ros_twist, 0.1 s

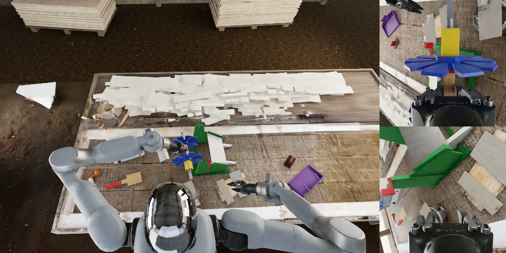R 272 -309 176, 31 63 -71, -40 -60 -70, 45. L 447 -52 304, 22 -56 -80, -13 80 -59, 22. Camera -109 -34 1412, 54 -3 -84, -4 -100 2

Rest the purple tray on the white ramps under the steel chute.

right_twist: {linear: {x: -0.005, y: -0.100, z: -0.017}, angular: {x: -0.21, y: 0.08, z: -0.17}}
right_gripper: {position: 0.045}
left_twist: {linear: {x: 0.069, y: -0.057, z: 0.051}, angular: {x: -0.26, y: -0.17, z: -0.15}}
left_gripper: {position: 0.000}
